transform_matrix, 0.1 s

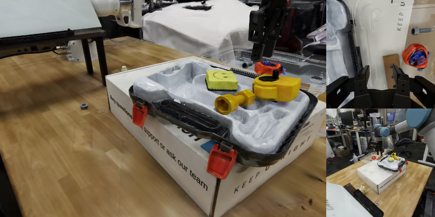R 710 -254 198, -1 0 -100, 99 -14 -1, 43. Camera 208 -388 331, 66 56 -51, 64 -77 -1
matrix: 0.139 0.990 -0.009 0.710 0.990 -0.139 -0.002 -0.254 -0.003 -0.008 -1.000 0.198; gripper: 0.043

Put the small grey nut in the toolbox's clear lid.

matrix: 0.226 0.974 -0.008 0.697 0.974 -0.226 0.000 -0.225 -0.002 -0.007 -1.000 0.224
